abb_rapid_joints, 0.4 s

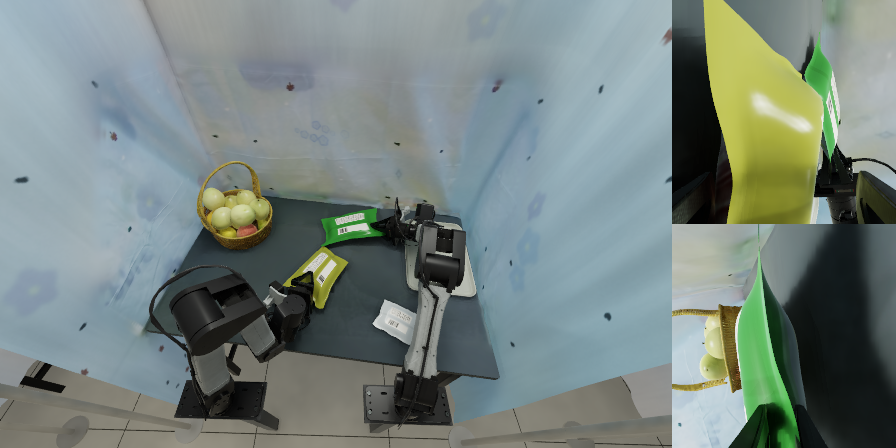R joints -12 140 94 -6 -69 41, 539 -183 45, 41 87 -28, -13 -24 -96, 14. L joints -47 105 14 70 -31 -101, 303 36 46, 92 -22 -31, 30 -9 95, 71. Camera -99 -60 799, 65 2 -76, 2 -100 0
T_ROB_R: MoveAbsJ [-11.9,140.4,94.0,-5.6,-69.2,40.7], vmax, fine, tool0;
T_ROB_R: g_MoveTo 14.0;
T_ROB_L: MoveAbsJ [-46.7,105.5,14.4,70.0,-31.3,-100.7], vmax, fine, tool0;
T_ROB_L: g_MoveTo 70.7;

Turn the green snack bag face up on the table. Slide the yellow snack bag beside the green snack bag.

T_ROB_R: MoveAbsJ [-11.9,140.9,93.9,-6.5,-66.6,40.3], vmax, fine, tool0;
T_ROB_R: g_MoveTo 0.0;
T_ROB_L: MoveAbsJ [-46.6,108.4,14.1,74.3,-31.3,-100.3], vmax, fine, tool0;
T_ROB_L: g_MoveTo 60.6;
